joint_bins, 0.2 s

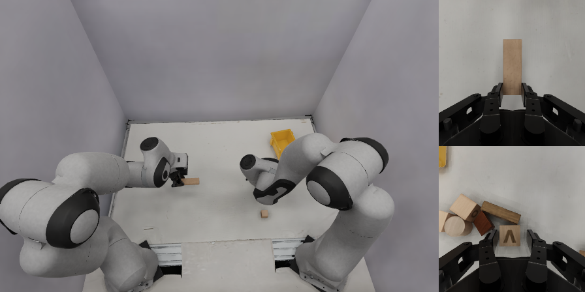R joints -8 12 -9 -151 -36 148 102, 337 -207 27, 5 -37 -93, -99 -15 0, 45. L joints 10 -14 27 -164 -14 156 36, 344 204 131, 2 -23 -97, -100 0 -2, 28. Camera -151 49 1168, 55 -2 -84, -3 -100 1

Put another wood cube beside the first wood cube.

129 128 128 128 129 128 128 134 128 128 128 128 128 128 128 0
